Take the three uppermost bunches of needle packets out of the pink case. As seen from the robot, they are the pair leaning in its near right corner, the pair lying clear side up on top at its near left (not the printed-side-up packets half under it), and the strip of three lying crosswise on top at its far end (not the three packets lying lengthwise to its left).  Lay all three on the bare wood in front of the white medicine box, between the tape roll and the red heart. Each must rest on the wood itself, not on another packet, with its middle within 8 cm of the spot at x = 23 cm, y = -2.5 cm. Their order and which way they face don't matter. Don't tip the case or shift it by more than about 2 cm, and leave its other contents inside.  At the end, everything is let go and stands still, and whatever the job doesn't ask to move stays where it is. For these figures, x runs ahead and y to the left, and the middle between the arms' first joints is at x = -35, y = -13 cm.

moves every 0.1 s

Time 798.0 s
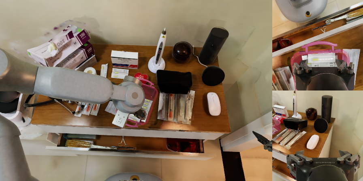C564 R616677300468561573593505538102e613637159 L498712317502599513407497537081e417593301

L499500501500500500492
L499500501500500500492
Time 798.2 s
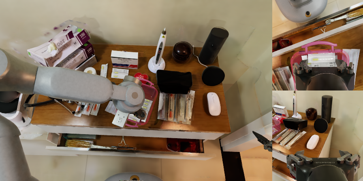C564 R616677300468561573593505538102e613637159 L498712317502599513407497537081e416593301

L500500501500500500495
L500500500501500500506
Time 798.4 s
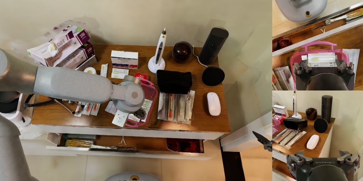C564 R616677300468561573593505538102e613637159 L498712318502599513407497536081e416593301

hold
hold
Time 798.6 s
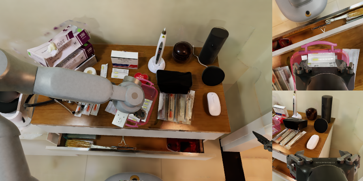C564 R616677300468561573593505538102e613637159 L498712317502599514407497536081e416593301

hold
hold
L500495500
